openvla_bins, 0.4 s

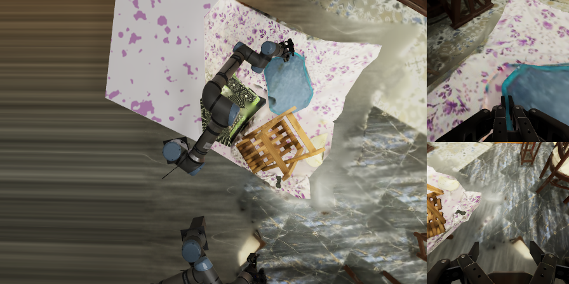R 242 628 1523, 51 -11 85, 20 98 0, 88. L 490 -579 1905, 59 -14 79, 24 97 0, 9. Camera 1967, -3 -1 -100

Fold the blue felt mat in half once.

128 128 128 128 128 128 255 128 146 76 135 131 132 0
